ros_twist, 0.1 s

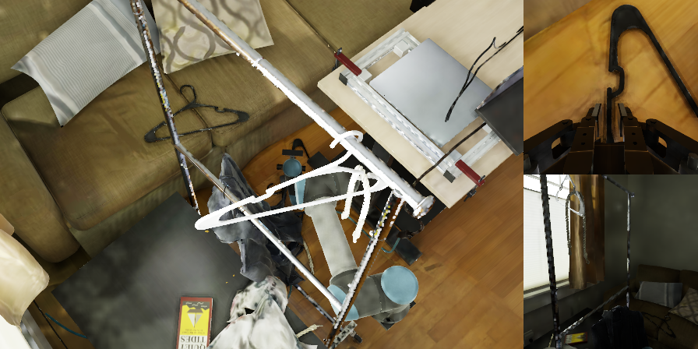R 742 -254 -429, 33 -32 -89, -70 -71 0, 19. Camera -101 641 1963, 34 -29 -90, -65 -76 0

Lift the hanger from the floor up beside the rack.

twist: {linear: {x: 0.000, y: 0.000, z: 0.000}, angular: {x: 0.00, y: 0.00, z: 0.00}}
gripper: {position: 0.000}
